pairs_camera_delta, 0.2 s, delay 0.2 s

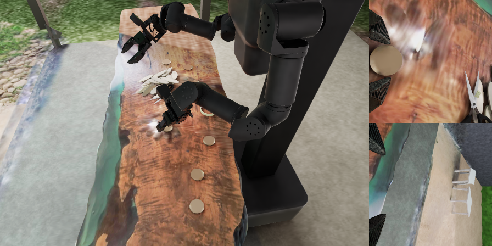R -307 -308 1260, -74 65 18, -44 -66 61, 95. L -82 18 1201, -25 33 91, 82 -43 38, 60. Camera 917, 0 -66 -75

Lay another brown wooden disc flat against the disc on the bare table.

L: position x=+1 y=-6 z=-11 rotation rx=+0.0 ry=-0.1 rz=+0.1 grip=+1
